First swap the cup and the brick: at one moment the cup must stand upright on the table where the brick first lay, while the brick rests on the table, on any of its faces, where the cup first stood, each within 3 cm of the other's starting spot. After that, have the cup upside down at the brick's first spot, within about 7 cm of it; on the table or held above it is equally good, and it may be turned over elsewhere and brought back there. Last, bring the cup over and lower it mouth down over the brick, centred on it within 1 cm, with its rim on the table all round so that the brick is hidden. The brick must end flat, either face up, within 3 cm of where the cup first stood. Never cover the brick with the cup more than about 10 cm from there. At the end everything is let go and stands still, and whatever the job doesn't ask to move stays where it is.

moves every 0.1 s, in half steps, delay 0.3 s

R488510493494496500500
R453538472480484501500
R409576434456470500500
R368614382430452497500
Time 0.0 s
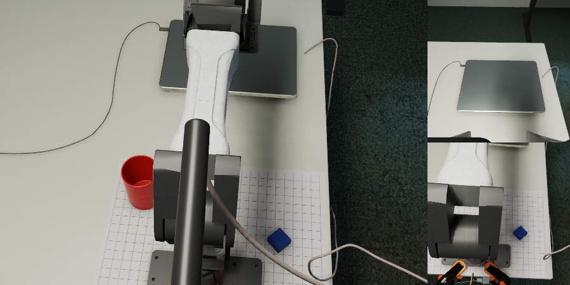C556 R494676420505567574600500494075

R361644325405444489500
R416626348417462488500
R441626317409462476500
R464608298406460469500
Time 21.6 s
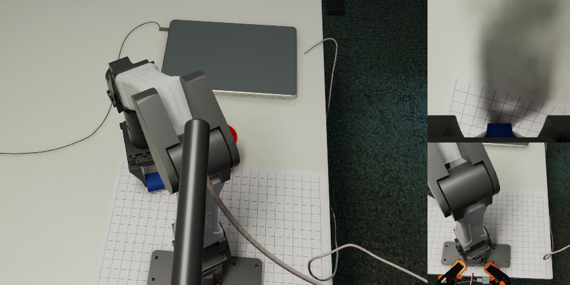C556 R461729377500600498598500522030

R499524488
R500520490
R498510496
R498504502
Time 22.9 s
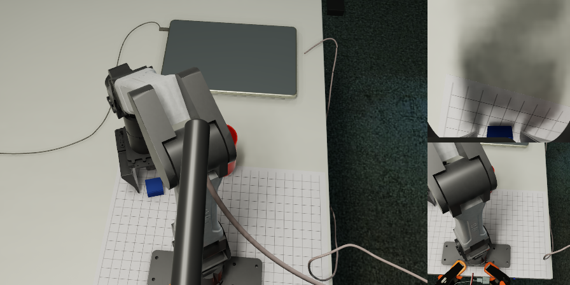C556 R461733376501600497598500521057

R502498496
R502456496498502498518
R502414496498504498518
R502376500500510500508
R500352504504516502500
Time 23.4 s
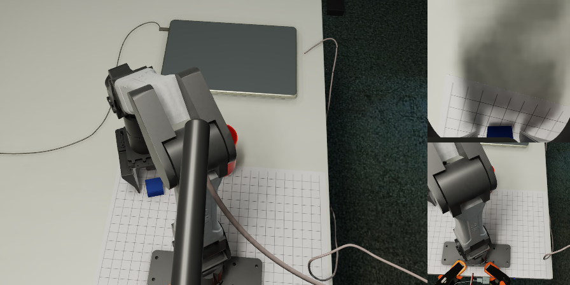C556 R461733376501600497598500521056

R524366503502522500500
R548390498494526498500
R578428498490526495500
R590452504492524496500
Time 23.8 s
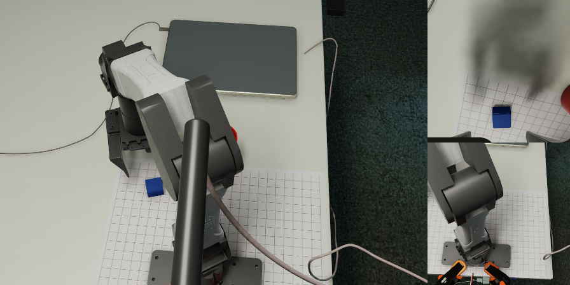C556 R459720378500600499598500518074

R582466506496516498500
R579470514500510500500
R571472521502504500500
R565472523504502500500
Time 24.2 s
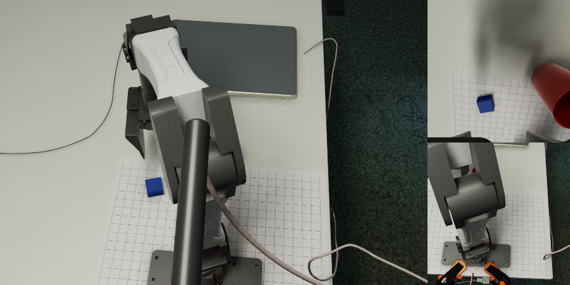C556 R469709380500600496600500500074

R555476521504502500500
R541482514
R535486510
R530486509
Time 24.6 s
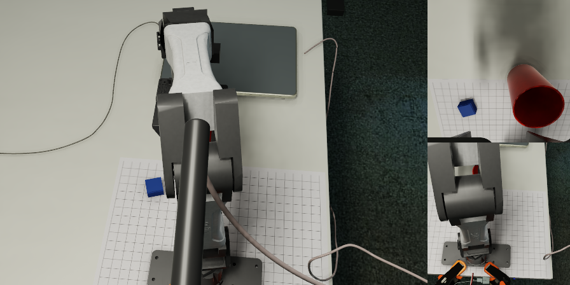C556 R479707383500600496600500493074

R531486510
R529484511
R524484509
R522484509
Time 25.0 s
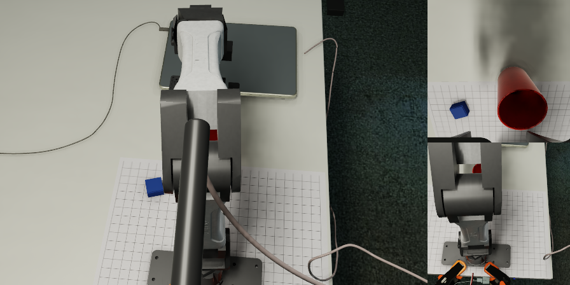C556 R485707384500600497600500492074

R522486509
R524486509
R520486507
R516486507
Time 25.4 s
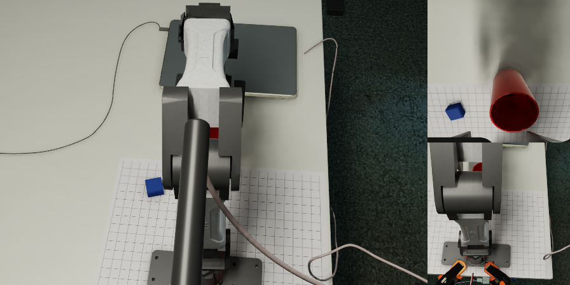C556 R487707385500600497600500492074

R512486505
R510486505
R510486505
R510486505
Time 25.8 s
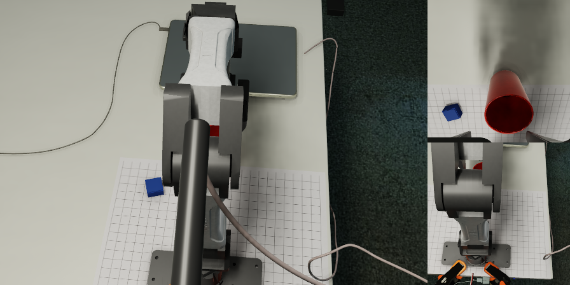C556 R489707386500600496600500492074

R508488504
R506492498
R502496496
R502498496
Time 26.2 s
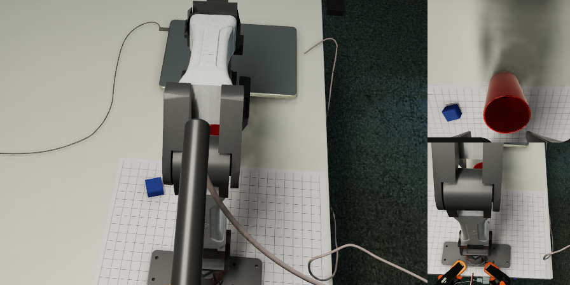C556 R490706387500600498600500493074

hold
hold
hold
hold
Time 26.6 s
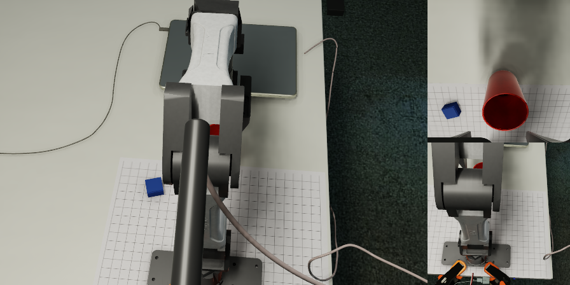C556 R490705386500600496600500494074

R508514502500506500500
R518526499500510500500
R516524499500510500500
R508522500
R501540512
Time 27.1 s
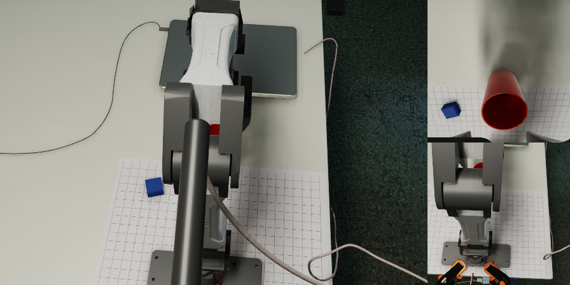C556 R491705386500600496600500492074

R501560524
R501574528
R501572528
R499550522506500500500
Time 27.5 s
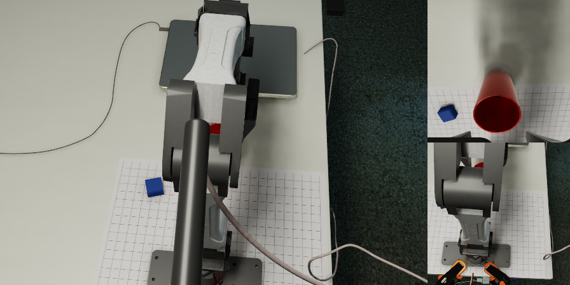C556 R493707386500600495599500489074

R499536520508500500500
R499528514508500500500
R498526508
R498524502
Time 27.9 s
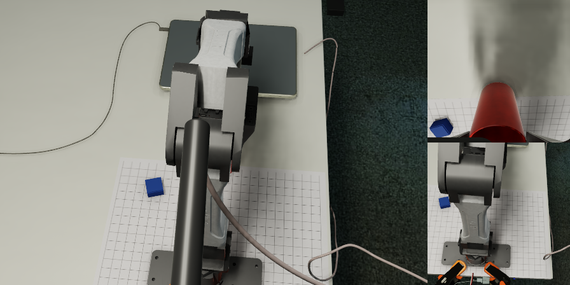C556 R493715389499600494599500489074

R498520500
R498518498
R498518498
R498514498
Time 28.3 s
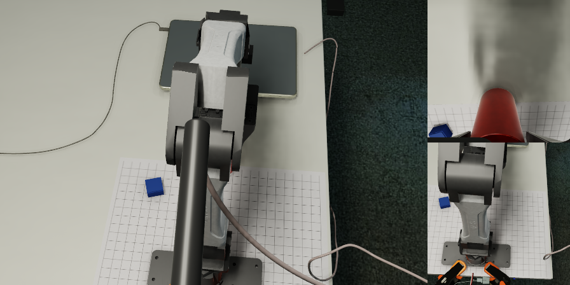C556 R493716391500600496599500489074

R498508502500500500460
R500504502502500500460
R500502502500500500460
R500502502500500500460
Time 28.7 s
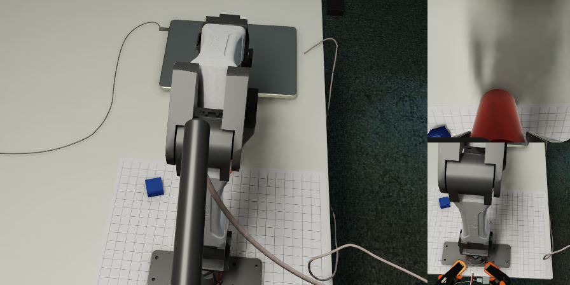C556 R493718390500600496599500489074

R500502502500500500460
R500474502
R500448502
R500448502
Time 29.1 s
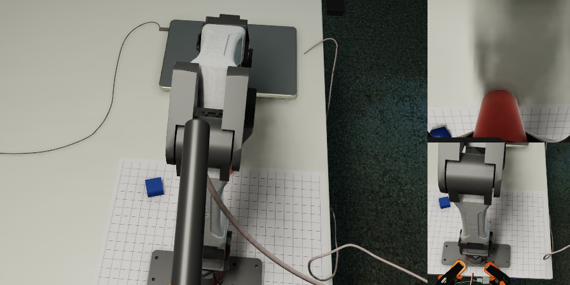C556 R493718390499600496599500489064

R500454498
R500470490
R497474486
R497474488
R500474490
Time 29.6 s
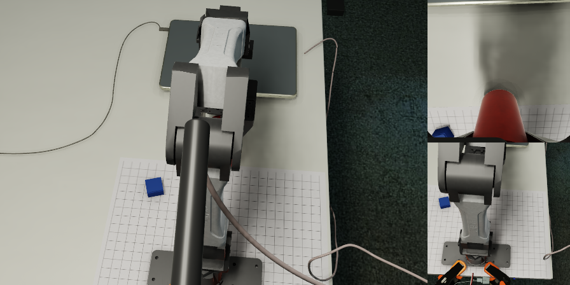C556 R493715393500600499599500489064

R500478492
R500484494
R500488496
R500490498
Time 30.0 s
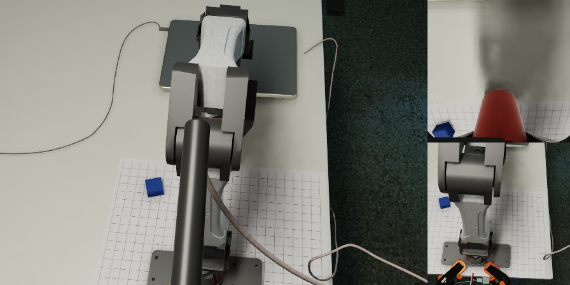C556 R493714392499600497599500489064

R500492502
R500496504
hold
hold
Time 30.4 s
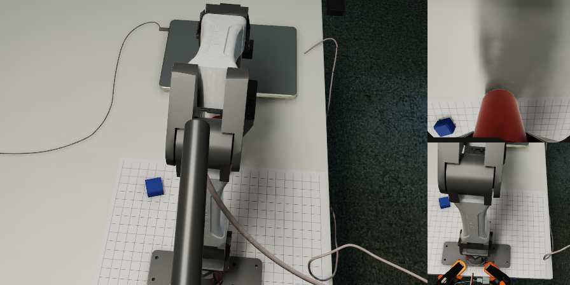C556 R493712390499600495599500489064

hold
R517502477502514500490
R534502450500528500490
R531504446500528500490
R533510434496532500490
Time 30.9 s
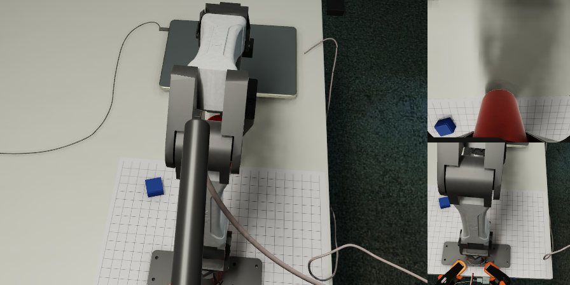C556 R493712391499600496599500489064

R532516428492534502490
R525518437492528502490
R531516430492532502490
R532516426494532502490
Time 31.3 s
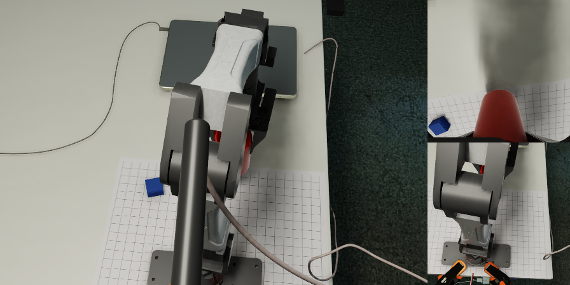C556 R499710384500600500597500474064

R523516435492526502490
R527516431492530504490
R528516428492528504490
R523518435492524504490
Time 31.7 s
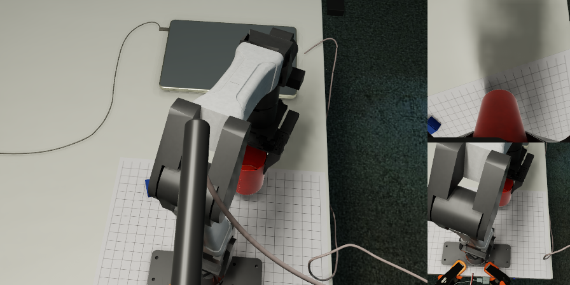C556 R506710375500600500590500456064

R524516429492524504490
R526516427492524506490
R521516435492520506490
R521516431492522508490
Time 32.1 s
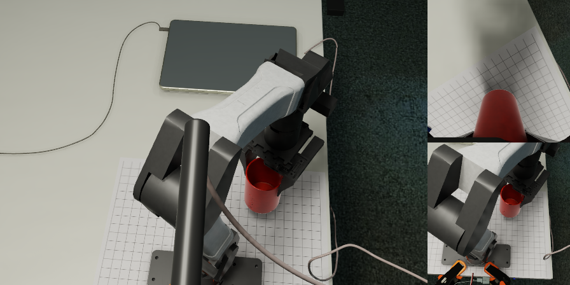C556 R512710367500600500581500441064

R522516429494522508490
R517518435494520508490
R504532454494508508490
R493546472494496506490
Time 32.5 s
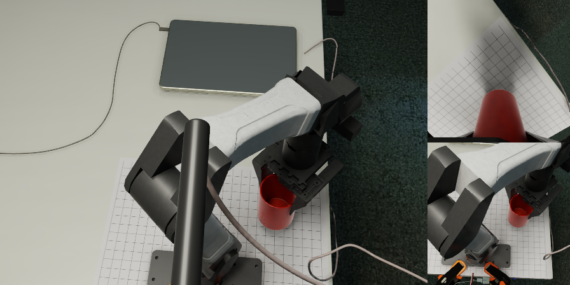C556 R519710358500600500569500428064

R491548480496494506490
R500544490
R506534498
R506530502
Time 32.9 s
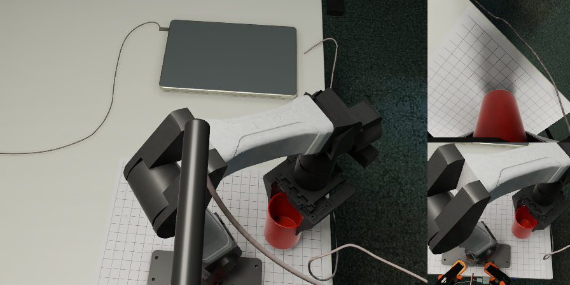C556 R521712351497600498563500422064

R502526500
R500524498
R498522496
R498522496
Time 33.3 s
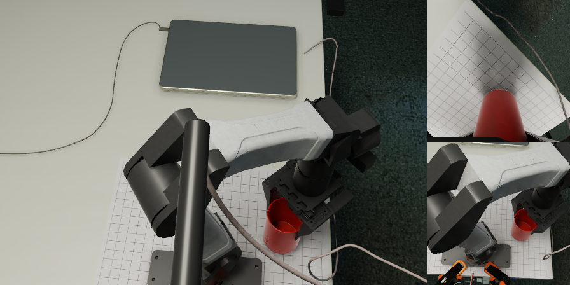C556 R521715350498600498563500423064

R498522496498498502514
R498518496498498502512
R502512500498498502511
R502506500
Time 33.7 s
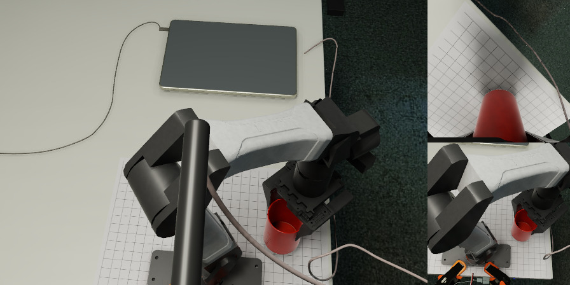C556 R521715350498600499564500423064

R502504500
hold
hold
R496506498491500510500
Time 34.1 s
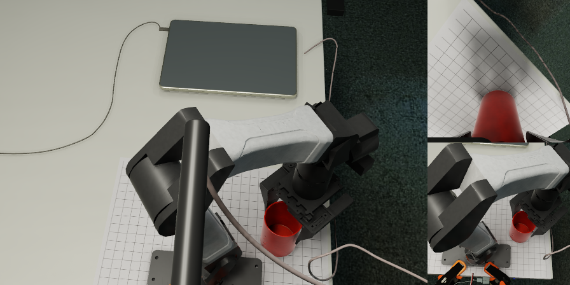C556 R521717350497600498564500424074

R496512498481500521500
R494514498475502529500
R500506498471502529500
R502498500471500527500
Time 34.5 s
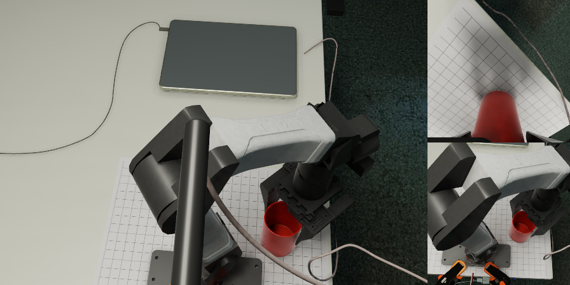C556 R521719350494600496565501424074

R498496498469500528500
R494496494467500530500
R492496494466502532500
R494490494475502521500
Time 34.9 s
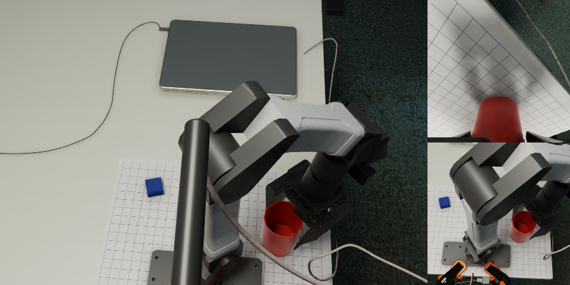C556 R521724350476596484564503424074

R496484496483500511500
R498476498490500502500
R500476500492500500500
R502480502494500498500
